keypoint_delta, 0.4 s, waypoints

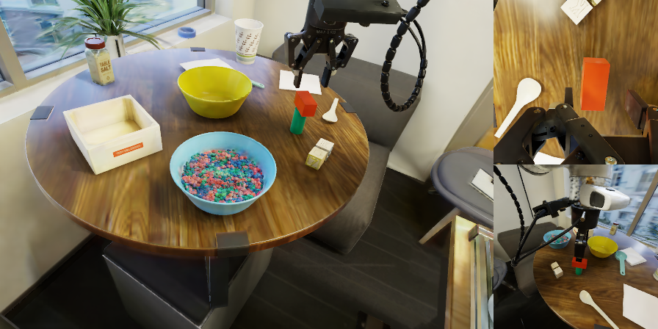R 162 270 570, 2 100 -1, -98 1 -19, 57. Camera 396, 7 67 74, 99 -10 0

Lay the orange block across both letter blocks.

R501546500501500504492499502
